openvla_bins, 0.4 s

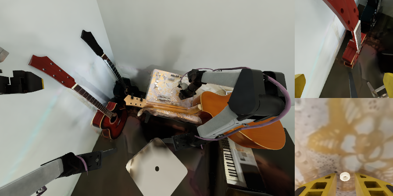R 281 -1 656, -9 47 88, 94 -26 23, 21. L -416 -38 271, -17 1 99, 98 -11 17, 94. Camera 567, 9 -46 -88

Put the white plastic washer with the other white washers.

129 128 128 129 128 129 10 128 128 128 128 128 128 255
